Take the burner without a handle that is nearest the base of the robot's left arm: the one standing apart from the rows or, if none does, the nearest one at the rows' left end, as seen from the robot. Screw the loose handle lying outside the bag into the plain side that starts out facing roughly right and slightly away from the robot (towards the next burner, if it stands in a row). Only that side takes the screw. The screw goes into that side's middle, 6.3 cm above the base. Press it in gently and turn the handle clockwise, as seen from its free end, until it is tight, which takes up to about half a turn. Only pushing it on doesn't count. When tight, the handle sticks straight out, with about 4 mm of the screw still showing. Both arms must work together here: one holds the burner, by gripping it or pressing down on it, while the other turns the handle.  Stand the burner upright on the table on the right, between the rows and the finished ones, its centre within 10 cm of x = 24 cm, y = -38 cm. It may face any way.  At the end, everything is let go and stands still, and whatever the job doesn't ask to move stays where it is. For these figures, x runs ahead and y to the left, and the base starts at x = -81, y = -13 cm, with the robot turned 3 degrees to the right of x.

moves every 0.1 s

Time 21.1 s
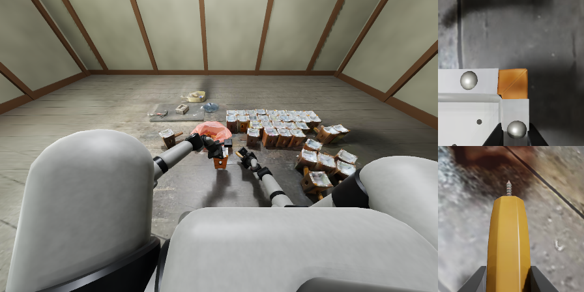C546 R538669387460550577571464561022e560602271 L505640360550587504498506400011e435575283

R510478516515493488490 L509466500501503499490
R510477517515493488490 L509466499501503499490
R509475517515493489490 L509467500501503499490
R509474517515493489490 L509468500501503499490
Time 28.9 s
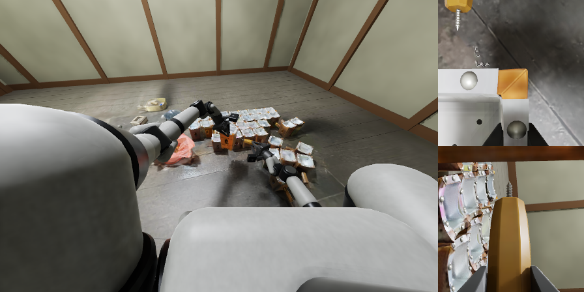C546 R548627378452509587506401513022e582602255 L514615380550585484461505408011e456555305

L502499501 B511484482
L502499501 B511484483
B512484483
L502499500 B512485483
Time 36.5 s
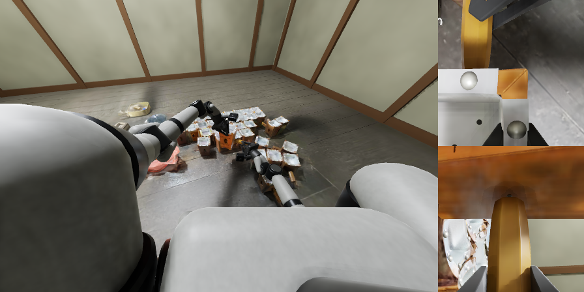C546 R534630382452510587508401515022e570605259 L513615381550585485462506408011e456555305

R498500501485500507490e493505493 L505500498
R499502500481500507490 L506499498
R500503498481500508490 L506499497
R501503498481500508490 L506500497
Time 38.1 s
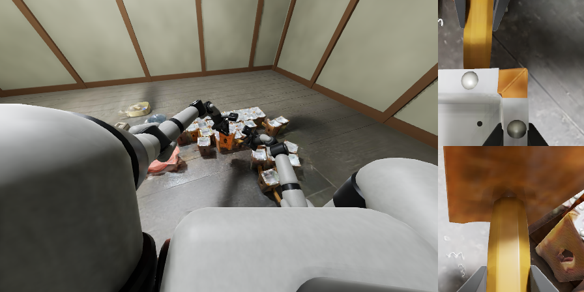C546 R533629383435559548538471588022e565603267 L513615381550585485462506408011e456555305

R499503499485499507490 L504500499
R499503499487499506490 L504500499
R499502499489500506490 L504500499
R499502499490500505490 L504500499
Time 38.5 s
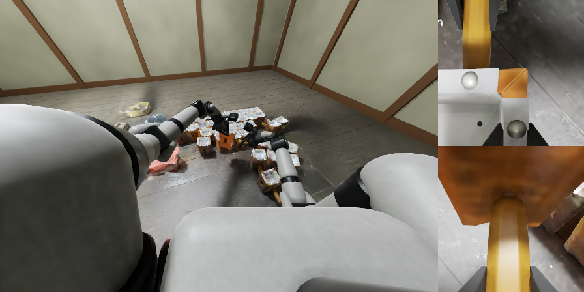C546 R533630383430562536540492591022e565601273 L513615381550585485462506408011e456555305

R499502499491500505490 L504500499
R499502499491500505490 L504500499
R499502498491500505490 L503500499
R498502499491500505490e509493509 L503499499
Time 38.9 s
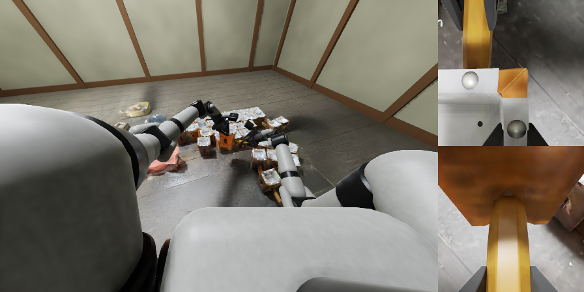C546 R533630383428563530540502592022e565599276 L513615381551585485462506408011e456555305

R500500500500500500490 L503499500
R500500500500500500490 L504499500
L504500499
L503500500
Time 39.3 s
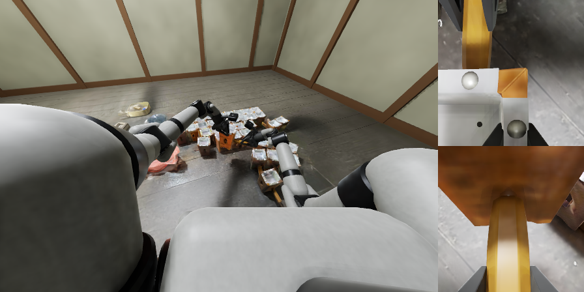C546 R533630383427563528540505592022e567597277 L513615381550585485462506408011e456555305

L503499500
R500501499497500502490 L504500499
R500501499495500503490 L504500499
R500501499496500503532 L503499500
R499501499498501502532 L503499500
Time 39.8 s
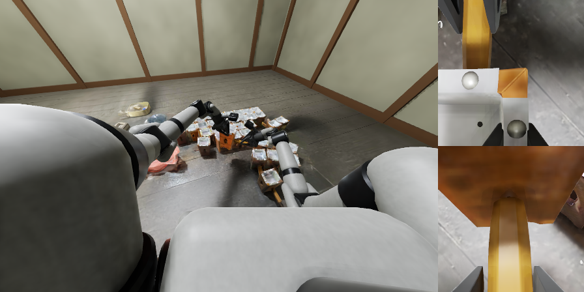C546 R533630383427563526540509591026e567597279 L513615381551585485462506408011e456555305

R499500499499500502527 L503500499
R502501499500500501508 L497502500
R502501499 L493504501
R502501499 L492504502
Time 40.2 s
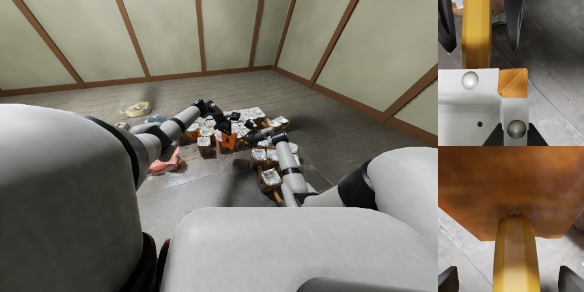C546 R533630383426562526540510591053e567597279 L516613381552584484461507408011e456555305

R502501499 L493504502
R501501499 L493505501
R509502496 L493505501
R516501493 L493505501
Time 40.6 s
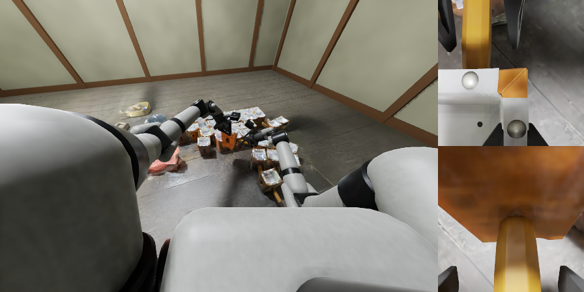C546 R534629382425561526540511591053e568597278 L516613381552584484461507408011e456555305

R527502488 L493505501
R534502485e527502485 L493505501e500492502
R532504485e529500485 L493505501e500491502
R534502487501500499500 L493505504501496503490
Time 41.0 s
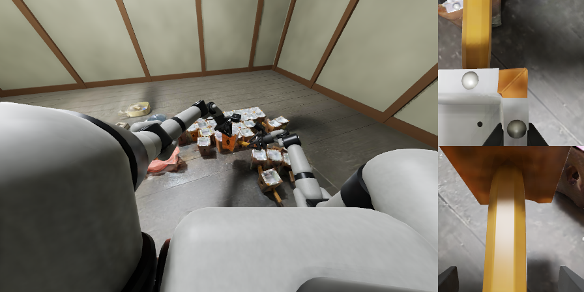C546 R543629378425561524539511591053e575597274 L517615379551584482459505409011e457553305

R536499488503500500500 L495505506501492502490
R526499490 L496506503501494502490
R514501492e518497491 L498511502501489502490
R507499494502499500500e518496493 L501518502500483503490
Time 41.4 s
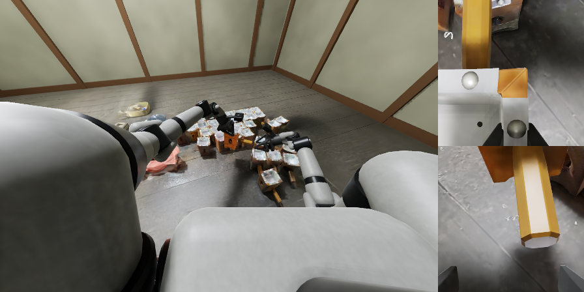C546 R553628374424559526538510592053e581597270 L521615380553584490471507404011e455554305

R509500498 L504522500499481503490
R506500500 L505524499499480502490
R502501500 L505522500500480503490
R502501500 L505522500500481503490
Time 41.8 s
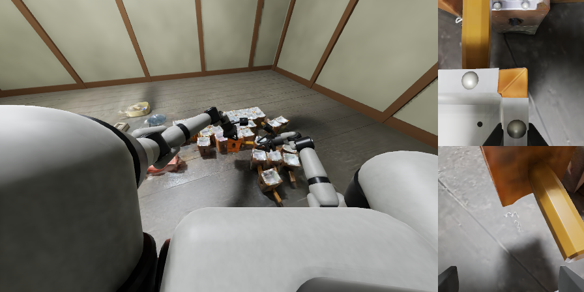C546 R554628374424560526538508592053e584596269 L526622380553585504498505400011e455559303

R502501500e510496499 L506521500500481503490
R502501500e511495499 L509520499500481502490
R502502499 L513521498501481502490
L512523498500481502490
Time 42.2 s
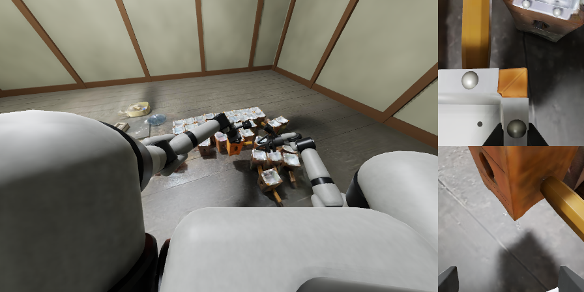C546 R555628373424560527539508592053e586595269 L531629380548586518525506403011e459565301

L509531499500482501490
L507536501501482501490
L501529500500488502490
Re507495502 L498532499499490502490
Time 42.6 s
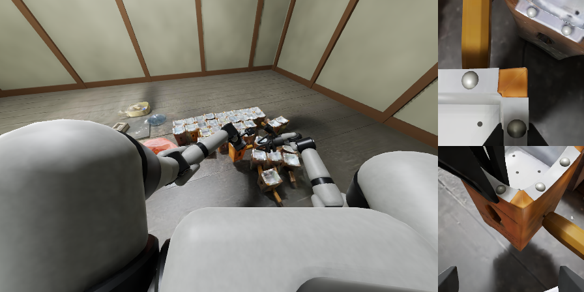C546 R555628373424560527539508592053e586595269 L537639378546585526542505409011e466573299

Re507495502 L495534505501488503490
L497533503501489503490
R502501501 L500531498500494502490
R501501501 L497526500500496502490
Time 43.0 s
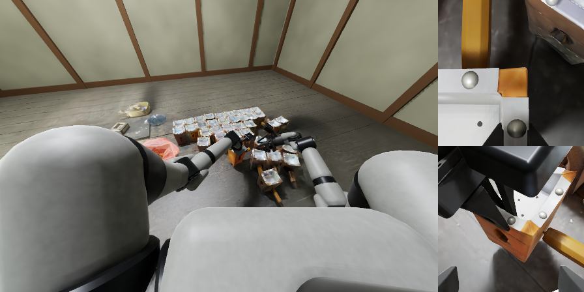C546 R554627374424559527538507592053e588594269 L537651379541586531554505416011e473578297

L494520503501496502490
R501502500 L495516503501497502490
R501502500 L496515501
R501502500 L495514500
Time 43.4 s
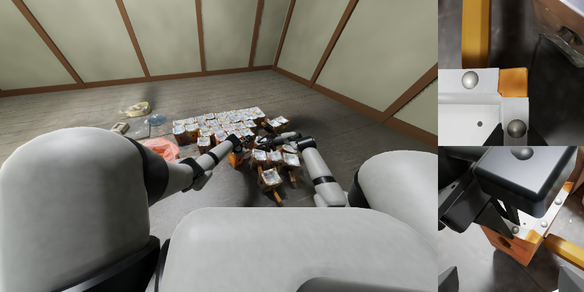C546 R555627374424559527538507592053e588594269 L538655380541585533556505417011e477579297

R501502500 L492513501
R501502500e504497501 L492513501
Re505497501 L492512501
L493511501
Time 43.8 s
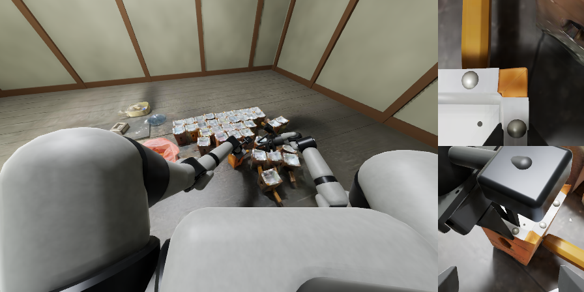C546 R555627374424560527539507592053e589593269 L538658380540585533556505418011e478579297

L493511500
L494508500
L493507500
L492507500
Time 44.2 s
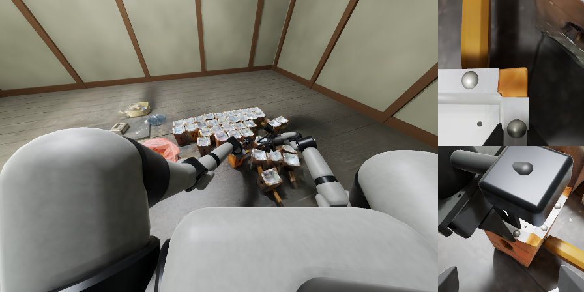C546 R555627374424560527539507592053e589593269 L538658380541585533556505417011e479579297

L492507500
L492507500
L492507500
L492507500
L491507500
L493506499
L494505499
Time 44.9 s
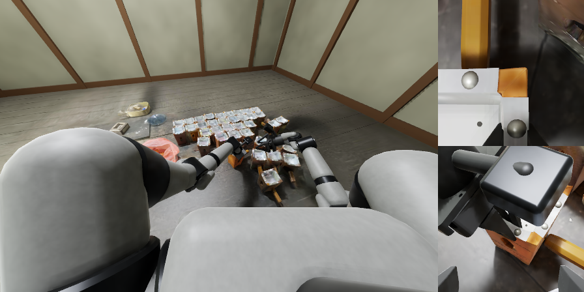C546 R555627374424560527539507592053e589593269 L538658381540585534556506417011e479579297

L494506499
L494505499
L494505499
L494506499500500502530
L494505499500500501530
L494505499500500501524
L495505498500499501506
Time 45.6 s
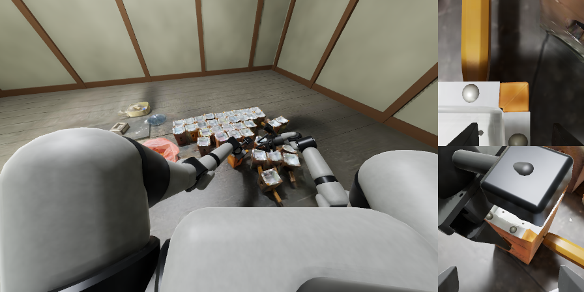C546 R555627374424560527539507592053e589593269 L538658381540585534556507417039e479579297

L496505498
L497504498
L496505498
L495497497
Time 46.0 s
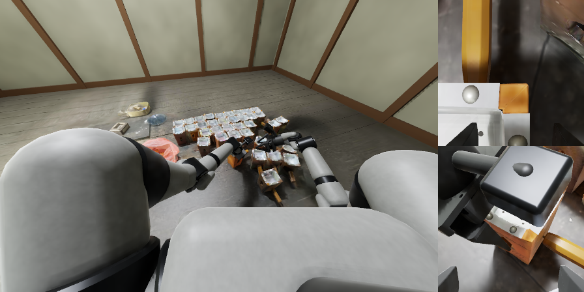C546 R555627374424560527539507592053e589593269 L538658381540585535556507418039e478579297

L494489497
L489473495
L482464492
L475459492
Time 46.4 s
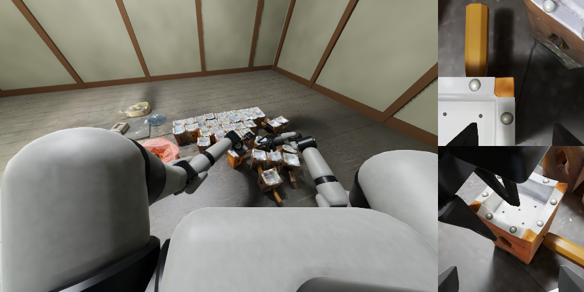C546 R555627374424560527539507592053e589593269 L537644378542584534557505418039e470580295

L471460490500500503500
L474474490499500503500
L480485492499500503500
L488496495
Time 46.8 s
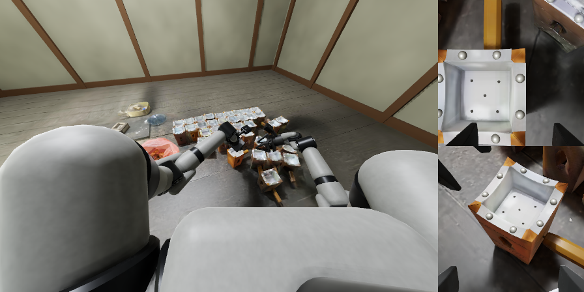C546 R555627374424560527539507592053e589593269 L530633375541585534557506418039e461579294

L492501497
L495503498
L495504498
L495504498
L495504498
L495504498
L495504498
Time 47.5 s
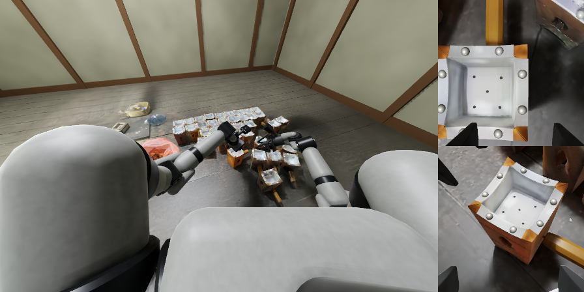C546 R555627374424560527539507592053e589593269 L530633375540585534557506418039e460579294

L496503499
L498502499
hold
hold
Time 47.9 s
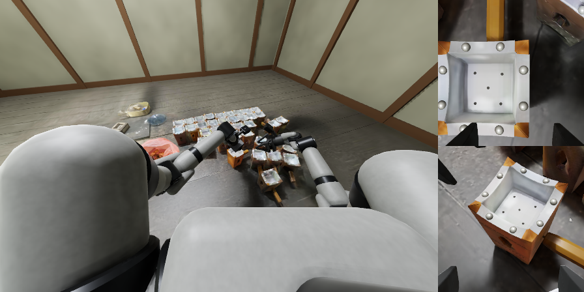C546 R555627374424560527539507592053e589593269 L529633375539585534557507418039e460579294

hold
hold
hold
hold
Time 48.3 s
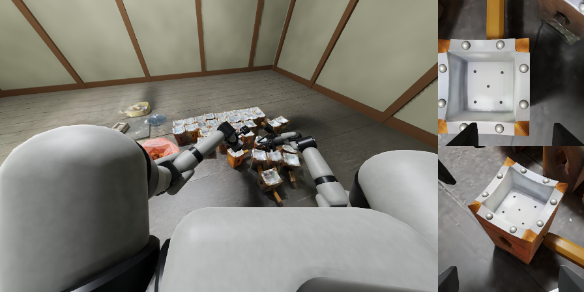C546 R555627374424560527539507592054e589593269 L529633375539586534557507418039e459579294

hold
hold
hold
hold
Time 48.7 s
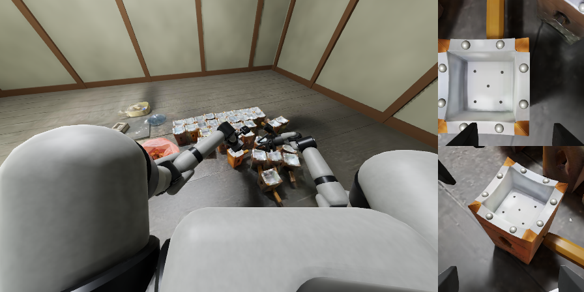C546 R555627374424560527539507592054e589593269 L529633375539586534557507418039e459579294

done
